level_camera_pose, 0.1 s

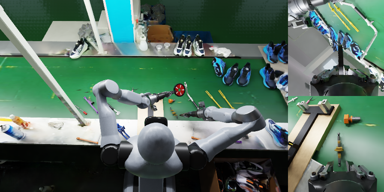R 315 1278 623, -57 76 32, 80 42 42, 33. L 239 1064 727, 88 17 45, -41 75 52, 12. Camera 1330, -1 84 54, 100 1 0
R579820406443576532580542542033 L560766432588517545459575552012

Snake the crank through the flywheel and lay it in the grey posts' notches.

R577822407443576532580542542032 L560766432588517545459575552000
